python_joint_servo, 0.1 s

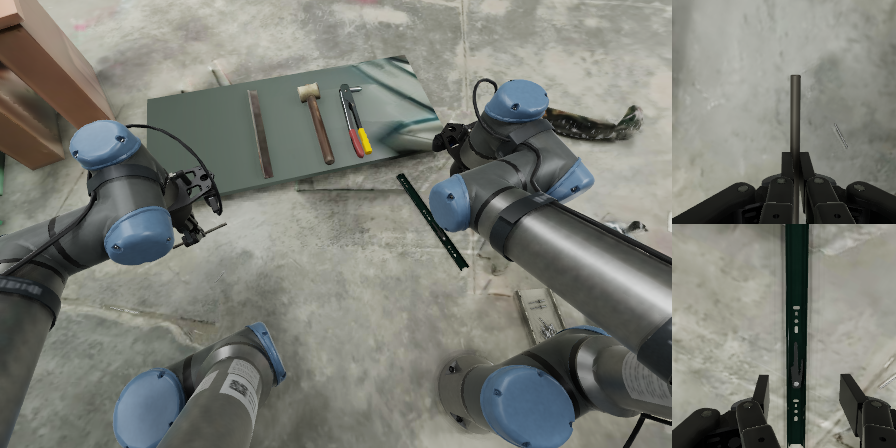R joints -68 -85 -125 -60 90 -5, 419 -271 127, 0 0 -100, 45 -90 0, 50. L joints -64 -70 -135 -65 90 87, 335 320 133, 0 0 -100, -88 -48 0, 6. Camera 75 8 754, 41 -1 -91, -1 -100 0
right.servo_j([-1.183, -1.481, -2.186, -1.047, 1.578, -0.089])
right.gripper.move(0.050)
left.servo_j([-1.113, -1.221, -2.358, -1.132, 1.573, 1.514])
left.gripper.move(0.006)

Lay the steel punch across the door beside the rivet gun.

right.servo_j([-1.181, -1.482, -2.184, -1.049, 1.578, -0.089])
left.servo_j([-1.322, -1.335, -2.241, -1.132, 1.572, 1.155])
left.gripper.move(0.000)
